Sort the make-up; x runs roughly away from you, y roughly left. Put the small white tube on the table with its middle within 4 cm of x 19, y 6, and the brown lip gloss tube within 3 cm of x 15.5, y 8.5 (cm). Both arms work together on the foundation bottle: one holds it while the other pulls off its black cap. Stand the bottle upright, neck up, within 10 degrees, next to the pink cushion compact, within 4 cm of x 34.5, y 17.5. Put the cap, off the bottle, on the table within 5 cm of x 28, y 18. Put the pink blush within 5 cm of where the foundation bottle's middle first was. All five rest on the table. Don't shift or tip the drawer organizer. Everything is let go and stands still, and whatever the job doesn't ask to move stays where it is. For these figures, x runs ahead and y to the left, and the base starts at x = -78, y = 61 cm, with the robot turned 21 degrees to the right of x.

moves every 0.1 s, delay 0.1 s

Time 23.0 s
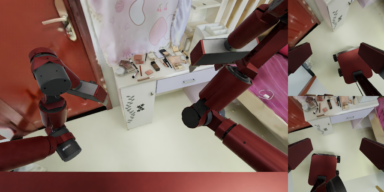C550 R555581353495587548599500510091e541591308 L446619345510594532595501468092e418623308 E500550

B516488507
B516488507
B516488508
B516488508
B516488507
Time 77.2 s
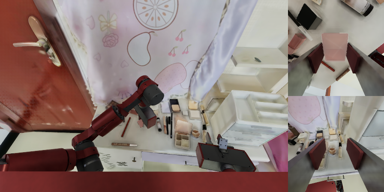C550 R574635313516542589598500482040e619655229 L501663343499600500552500415041e448622296 E500550

L502499501
hold
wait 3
L500505501
L500512501
L500508500
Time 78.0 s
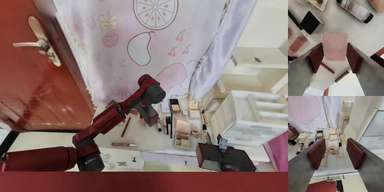C550 R574635313516542589598500482040e619655229 L503664345500600500554500416041e449621297 E500550

L500508499
L500512500
L500514500500499499490
L499514500
L499514500
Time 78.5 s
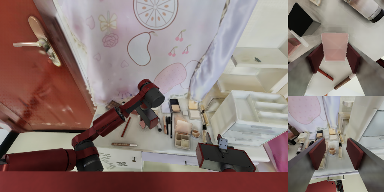C550 R574635313516542589598500482040e619655229 L503670345500600500555500416041e448623295 E500550

L500511500
L500508500
L500506500
L500503500500501500514
L500500500500501500509
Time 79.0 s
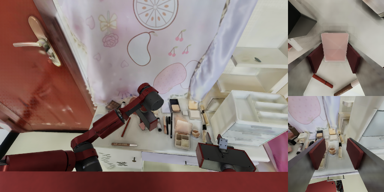C550 R574635313516542589598500482040e619655229 L503675345501600500555499417045e447624295 E500550

hold
hold
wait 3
L500490500
L500479500
L500475500
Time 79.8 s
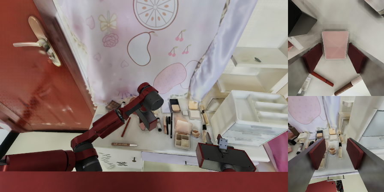C550 R574635313516542589598500482040e619655229 L502673345500600500554500416050e447624295 E500550

L500474500
L500474500500499500473
L500475500500499500473
L500486500500500500491
L501496501
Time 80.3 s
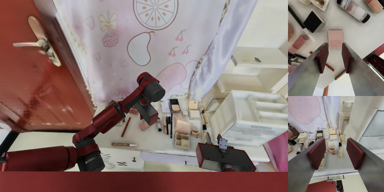C550 R574635313516542589598500482040e619655229 L502661345500600500555500416025e449620297 E500550

L500499500
hold
hold
L498500497500503500500e498503498
L490502489501509500500e493512493
L481503478501516501500e486522486
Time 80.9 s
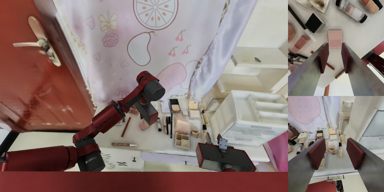C550 R574635313516542589598500482040e619655229 L501660344500600500551500414024e449621296 E500550

L472506468500522501500e481529481
L467506460500526501500e477533476
L465507455500526501500e476533473
L467506456499524500500e478529473
L473504463499520500500e482522477
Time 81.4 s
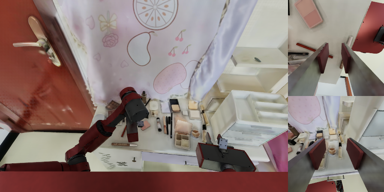C550 R574635313516542589598500482040e619655229 L486662325500600501510501400024e439635286 E500550

L483503476499512500500e489513485
L493502490499504500500e496505493
L498500498
hold
hold
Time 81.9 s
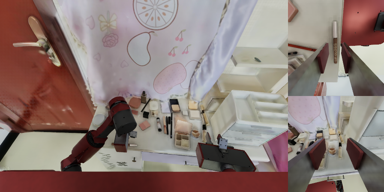C550 R574635313516542589598500482040e619655229 L481663317500600500495500400024e435640280 E500550

hold
L500506500
L499512500
L499509500
L499509500e502504490
L499512500e503505487
L499514499500499500500
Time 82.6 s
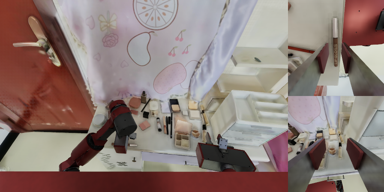C550 R574635313516542589598500482039e619655229 L480668317499600500494500400024e434642278 E500550

L500508500
L500508500
L500512500
L499512500e503504488
L500508500e506503487
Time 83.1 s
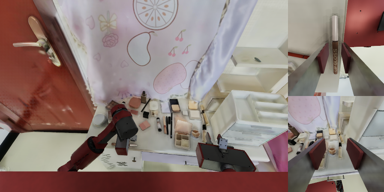C550 R574635313516542589598500482039e619655229 L480673317500600500495500400024e433644275 E500550

L501506499
L500503499500499500483
L500501500500500500483
L500500500500500500495
hold
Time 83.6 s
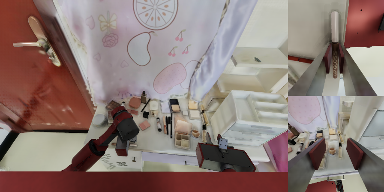C550 R574635313516542589598500482039e619655229 L480675317500600500495500400012e434645271 E500550

hold
L500489500
L500479500
L501468500
L501460500e524486507
L501475501e517491503
L501493501
